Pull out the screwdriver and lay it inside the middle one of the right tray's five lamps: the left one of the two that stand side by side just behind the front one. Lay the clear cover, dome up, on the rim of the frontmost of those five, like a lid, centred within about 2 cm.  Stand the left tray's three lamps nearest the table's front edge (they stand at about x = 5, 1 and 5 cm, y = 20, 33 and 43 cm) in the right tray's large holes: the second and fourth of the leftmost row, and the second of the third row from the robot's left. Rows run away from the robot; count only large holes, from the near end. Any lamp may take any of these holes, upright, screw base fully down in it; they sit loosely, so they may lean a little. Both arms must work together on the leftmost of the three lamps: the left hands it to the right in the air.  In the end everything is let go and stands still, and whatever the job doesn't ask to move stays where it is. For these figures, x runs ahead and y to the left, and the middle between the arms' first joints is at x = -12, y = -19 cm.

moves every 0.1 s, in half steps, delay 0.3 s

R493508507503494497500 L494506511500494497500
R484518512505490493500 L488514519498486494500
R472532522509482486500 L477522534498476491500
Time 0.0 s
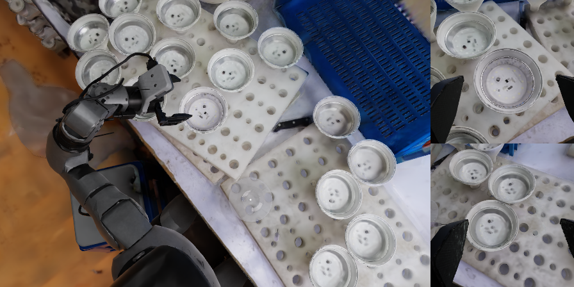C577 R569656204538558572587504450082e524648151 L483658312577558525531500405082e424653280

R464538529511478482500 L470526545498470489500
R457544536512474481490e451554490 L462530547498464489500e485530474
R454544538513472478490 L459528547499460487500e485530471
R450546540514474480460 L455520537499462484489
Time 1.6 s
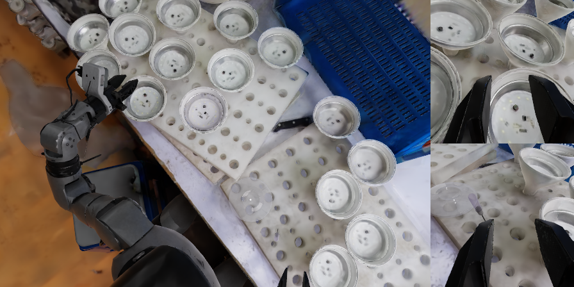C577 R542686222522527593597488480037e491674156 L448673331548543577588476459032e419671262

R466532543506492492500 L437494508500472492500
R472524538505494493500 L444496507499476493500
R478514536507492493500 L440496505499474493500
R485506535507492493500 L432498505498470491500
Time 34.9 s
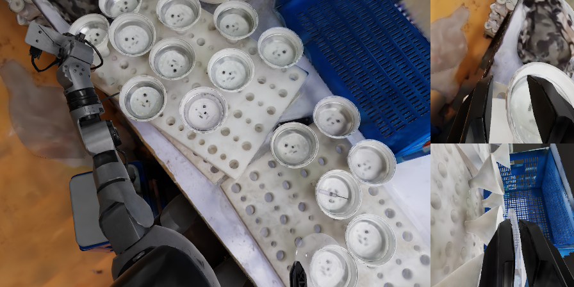C577 R544680225504504600516401504008e533638159 L403677358446562557546465582030e438655289

R525498486500510500493
R520502490501510499493
R519506491503510500493
R520508493503512500493
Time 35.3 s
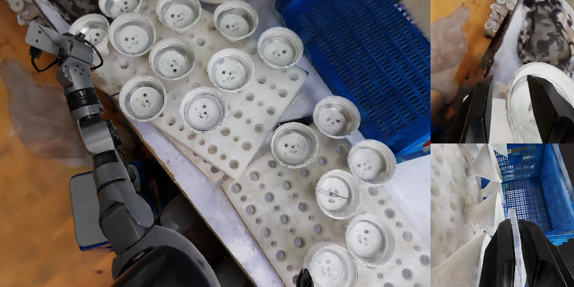C577 R547680222509504600518402502008e533639159 L403677358446562557546465582030e438655289

R520510493503512500493
R520506493501510499493
R516502494500506497493
R514498495
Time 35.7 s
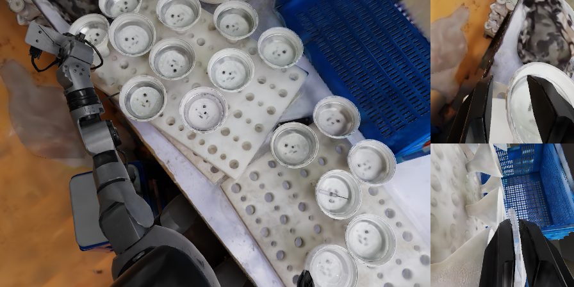C577 R548682221513502599519402500008e533640159 L403677358446562557546465582030e438655289

R513496497
R513496497
R511496498
R509496498
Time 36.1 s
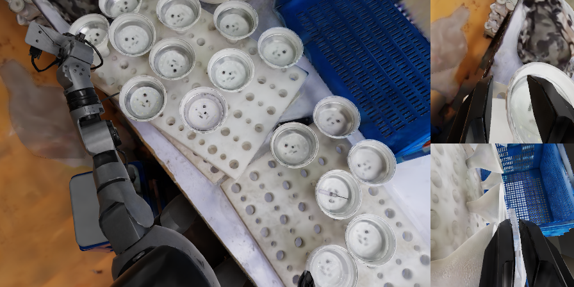C577 R549683221514502599519402500008e533641159 L403677358446562557546465582030e438655289

R507496499
R506496500
hold
hold
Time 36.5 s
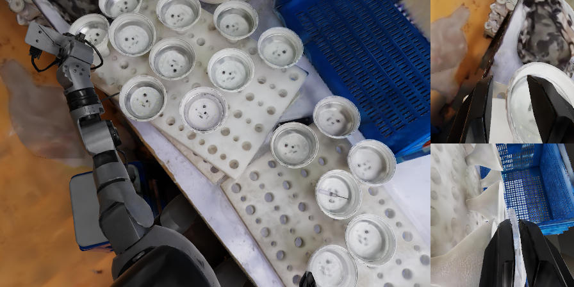C577 R550683220515502599519402499008e533641159 L403677358446562557546465582030e438655289

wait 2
L501504501
L502510506499500499500
R497510500 L504518507497500497500
R496518498 L504526507493500498500
R495524497 L502530506
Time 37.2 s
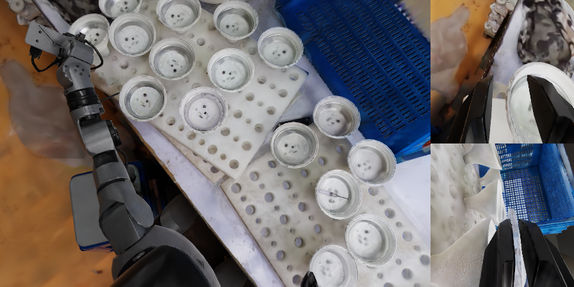C577 R550682220515502599518402499008e533641159 L404678359447562557546464581030e438654290

R493526495 L500530503494500502500
R495518497 L499532501496500504500
R496510498 L504524504
R496510498497500500515 L501514504497498503469
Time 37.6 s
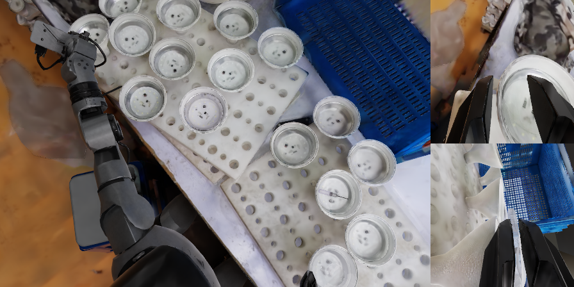C577 R550685220516501599518402498008e533643158 L405682361449565557545465582030e440649291

R496510498497500500515 L503510503496500501469
R496510498496500501511 L504510502496500501483
R495514497493498501500 L505508503497500500493
R495514497493500501500 L504508502496502498493
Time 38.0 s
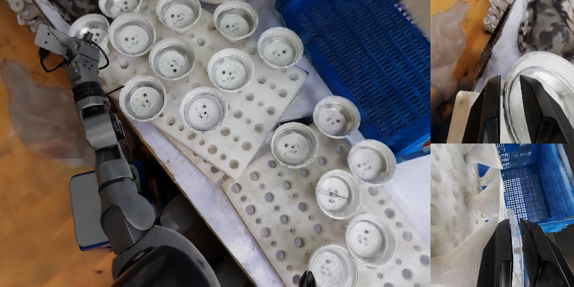C577 R550684221516498599518402495018e533644158 L405683361448564556545465582007e441649292

R497512497 L504508502496502498493
R497512497 L504508502
R486510496 L503488500497500500493
R486510496 L501486499
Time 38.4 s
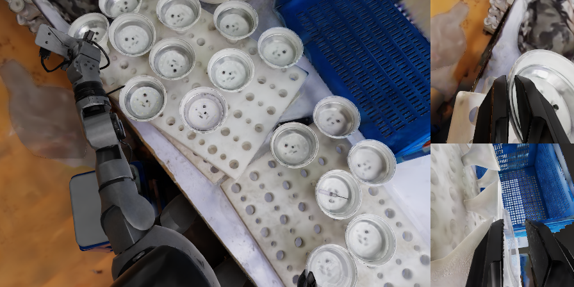C577 R549684221516498599518402495019e533644158 L405683361447563557546465582007e442649292

R490508495 L501490499
R495508497 L500492500
R496508496 L500492500
R496508496 L499492501
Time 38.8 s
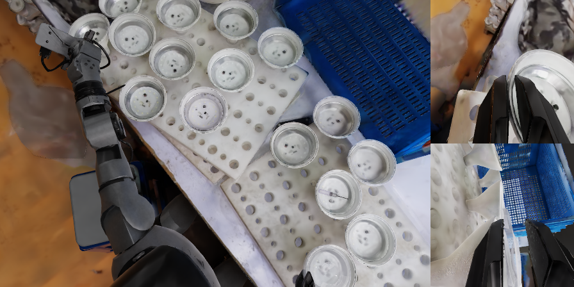C577 R548685221517499599518402496020e533644158 L406683361447564556546466582007e442648292

R496506496 L499492501
R497506497 L499494501
R499504499 L501496501
hold
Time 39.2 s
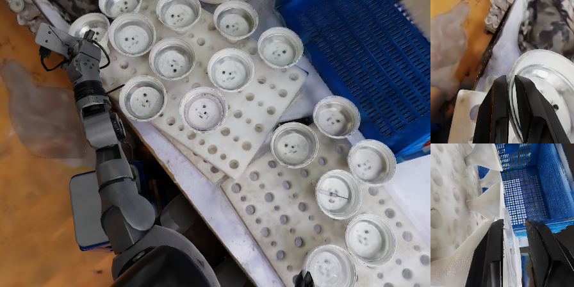C577 R548685221516500599518402497020e533644158 L405683361447564556546466582007e442648292

hold
hold
hold
R489500499 L501496501
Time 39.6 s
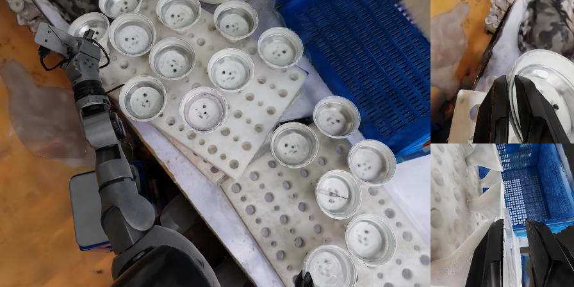C577 R548685220516500599518402497020e533644158 L406682361447564556546466582007e442648292

R477500499 L501496501503500500493
R475488499 L500496500
R482474500503498500500 L501496499506500500493
R498464507510498499500 L502496496506500500493
R512468508511498501500 L503494495508500500493e485562486
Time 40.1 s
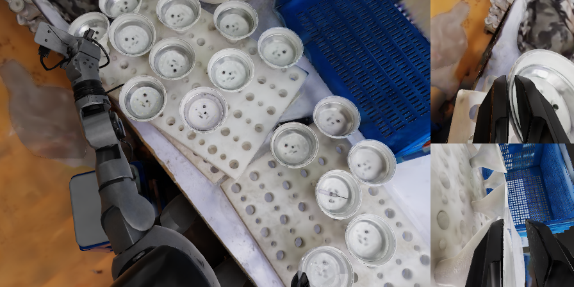C577 R545687219517506598519402503020e532643158 L406682361447564556546466582007e441650291

R525476507510500499500 L505484493514498498493
R532482506510500499500 L502480490517496498493
R531486507508502500500 L501468486520496501493
R528488507508502500500 L499450484522496504493
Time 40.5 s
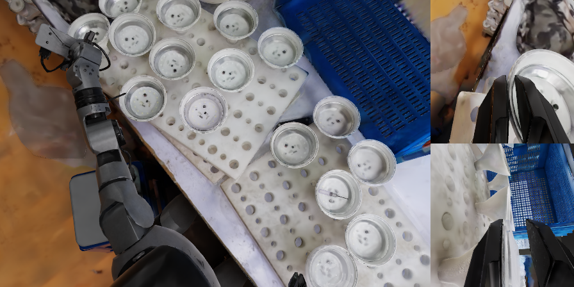C577 R545685219515506599519402503021e532641158 L406682360446561558547465581007e440658289

R519486507507502499500 L501428483518506502493
R512484505510500499500 L501418483513518502493
R497476505510500499500 L502416485508528500493
R487472506510500499500 L504414486507532499493
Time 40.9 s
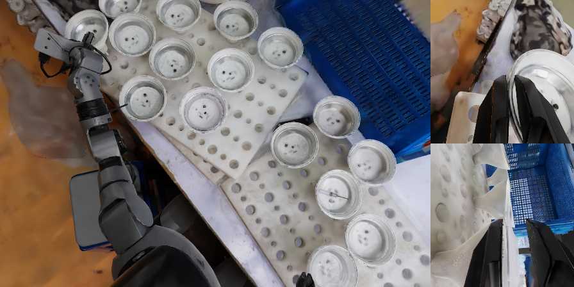C577 R549686219515506599519402503021e533641158 L406675358445554564548457577007e437663287

R485470508511500498500 L503438489503524497493
R476478524505492503500 L512442489504528499493
R465486539501482510500 L518440490506534498493
R471488534500484508500 L513454491506526498493
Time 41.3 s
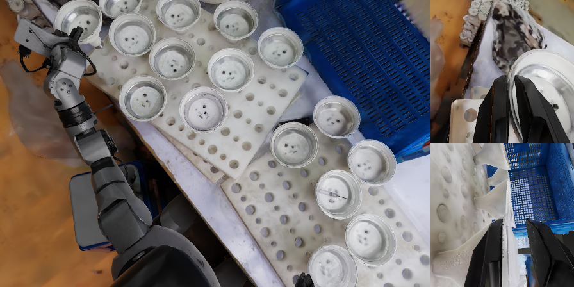C577 R548685219515506599520402503021e533640158 L407660355457550575561455565007e433660285

R471490537498480513500 L520456493507528496493
R469496544493474519500 L529454493509534498493
R469496546490472525500 L542446493511542498493
R474498540486474526500 L550450493513546497493
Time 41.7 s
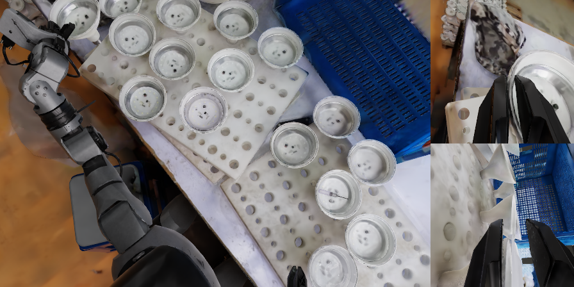C577 R542686224505513599524404511021e533640159 L410651354470547583571453552007e430654285

R481496530484478525500 L557460492512546495493
R486492526484480525500 L561466494514544495493
R492490521486484523511 L571476493514544495493
R495488518486486523511 L576480492514544495493
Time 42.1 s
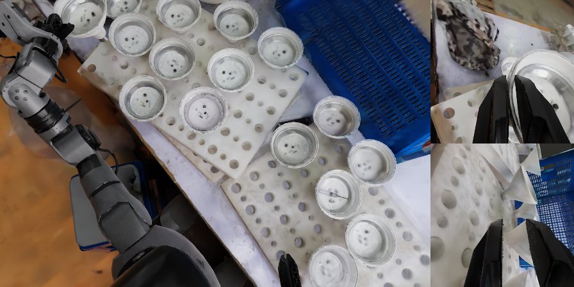C577 R537689230486525596535411529021e535642160 L418642353493541591582450529007e429650284

R498488513485488522506 L583488491514546495493e489510491
R500486508485490522500 L584496489512546495493e489516491
R501482510494496514500 L557498492509530495493
R504480510495498512500 L559494491509528492493
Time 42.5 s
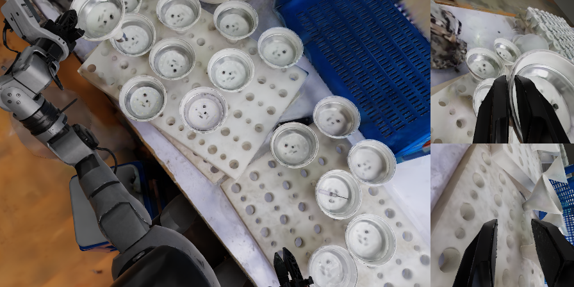C577 R535691231473537589542422546031e536642161 L431638351519533593585447501007e428649284

R505480509492496512500 L567502488509530495493
R508476509495496510500 L560502489509528495493
R511476506495498510500 L562506485507528496493
R510476505492498509500 L568508483506530495493
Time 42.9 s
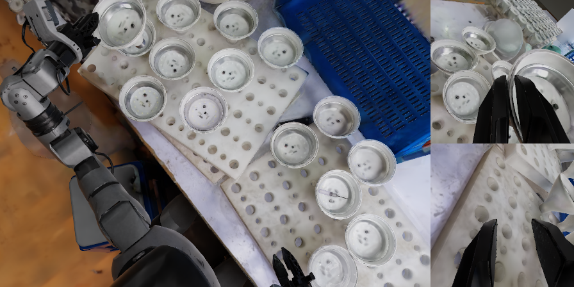C577 R535692230466545582546432557031e537642162 L442638350537528589583447482007e428652283

R511474506495500510500 L563508484506528495493
R511472506494500508500 L565510480504530496493e495514494
R512472505491500508500 L569512479504530496493e498514494
R514470506493502507500 L566508478506528495493
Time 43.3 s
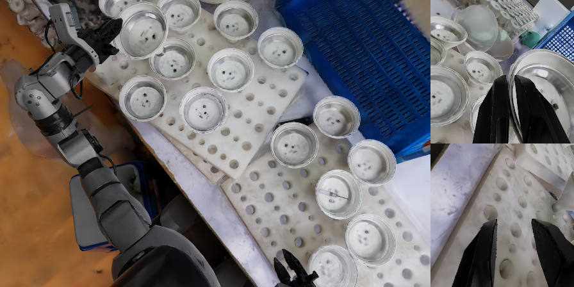C577 R535692228460551576548441565031e537641163 L454640347553524581578448465007e428655283

R514468506493502507500 L567506476505528493493
R514466506493500507500 L567508473503530495493
R512464508494500505500 L567510473503528495493
R514460506493502504500 L565512471503528495493
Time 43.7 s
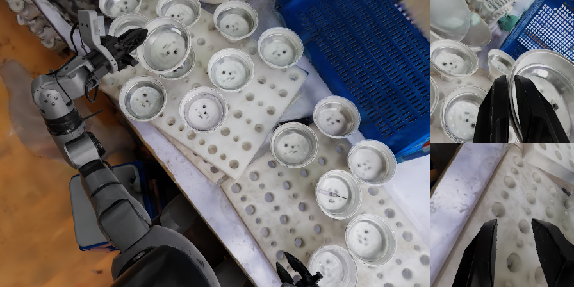C577 R536690226457557570550451571031e537639163 L467643343567523571571450450007e429658283

R515454508493502501500 L566512468503528495493
R514450509494500502500 L564510467502526496493
R512440513496500501500 L561512467501526499493
R512432513496500498500 L563510463500528497493
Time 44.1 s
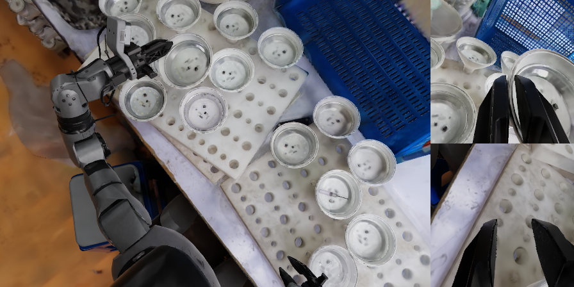C577 R537687224454563562551462577031e537636163 L480646336580522556559451435007e431660284

R510428515497500497500 L565510461500528497493
R506424519500498497500 L563510460500526497493
R503422521503498495500 L563510457500526497493
R502418523505498493500 L562510455499526496493
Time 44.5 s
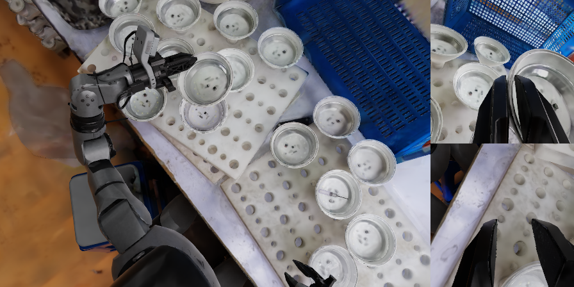C577 R539679223452568555550470581031e535633163 L492649329588524541547454425007e434661285

R502440520506498495500 L540502473498516494493
R502452520510498496500 L539502471497516497493
R502456520510498496500 L546502464497520497493
R502452523510500494500 L557504452500524497493
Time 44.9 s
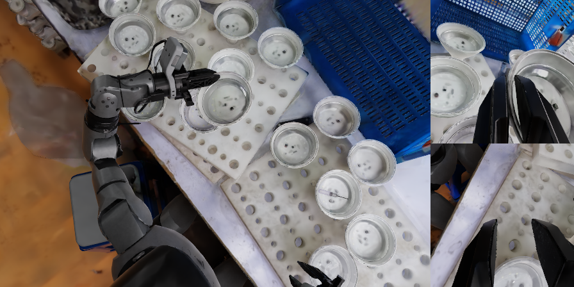C577 R538670224451571550548474584031e534630163 L503653321593526526536456418007e437662287

R503460521510500494500 L537500470498516494493
R502470517512500495500 L539502468497516497493
R502476517513500497500 L545500463497518497493
R503478516513500497500 L557502452497524497493e545510511
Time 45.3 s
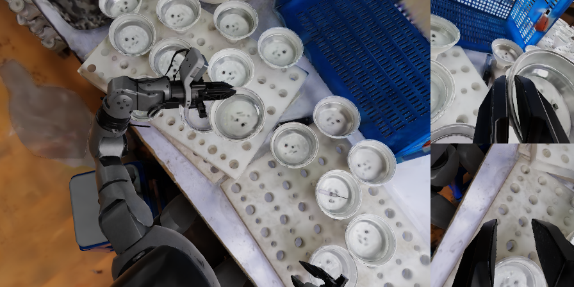C577 R538666224451572549547475584031e534630163 L511655313595529513525458413007e441662289

R503478516512500495500 L539502468497516497493e536512508
R503478516512500495500 L536506468497516500493
R502482514510500496500 L541508461499518501493
R502490509507500496500 L554506449497522500493
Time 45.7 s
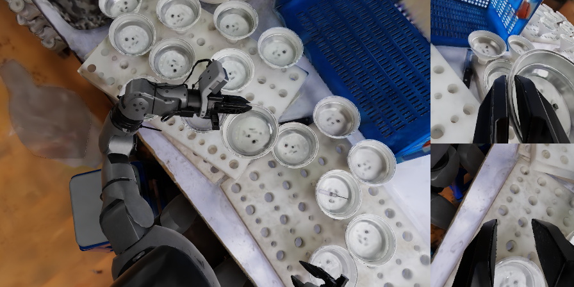C577 R538665224451572550547474584031e534629163 L520656304596529499512458410007e446663290

R502494506 L539502465497516500493
R500498503 L538504464497516500493
R501500501 L543506459499518501493
L553506445497522500493
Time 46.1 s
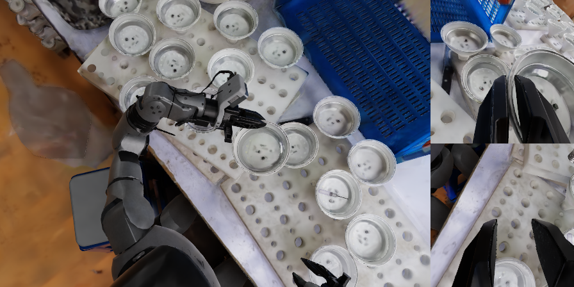C577 R538663226452570553547469583031e534629163 L527659295593533487501460409007e453664292

L539504463497514500493
L538504461497516500493
L544504456499518501493
L551504444499524501493
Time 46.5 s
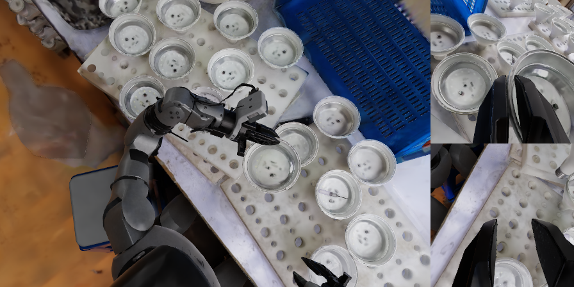C577 R538663226453570553547469583031e534629163 L534662286590536475491461409007e460664292

L538502461497516500493
L538506461497514500493
L542506451497518500493
L547504445499520499493
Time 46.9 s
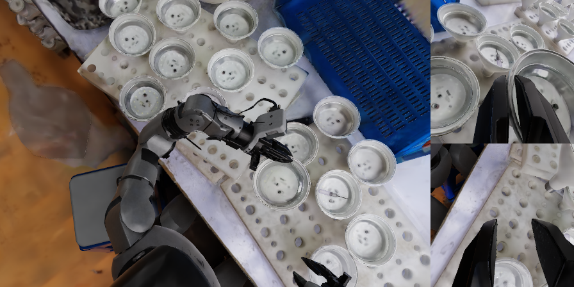C577 R538663226453570553546469583031e534629163 L541664277584540464479461410007e468663291

L536498468497512497493
L530500473497510497493
L528498475496508496493
L529498472498510494493
